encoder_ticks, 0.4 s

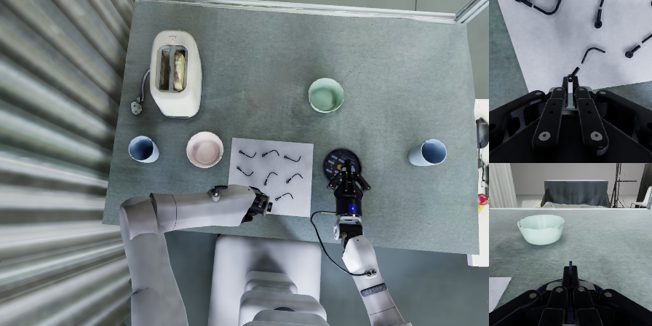R joints -5 -4 24 -71 74 20 -10, 466 -178 60, 99 -2 -17, -2 -100 0, 4. L joints -70 22 -110 -94 30 55 -30, 331 118 46, 2 0 -100, -19 -98 -1, 8. Camera 298 130 1049, 15 1 -99, 6 -100 0
1985,2006,2323,1236,2891,2276,1931,4,1250,2302,793,973,2390,2671,1712,8

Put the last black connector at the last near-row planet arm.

1985,2006,2323,1236,2891,2276,1931,0,1275,2276,806,1007,2645,2724,1920,5
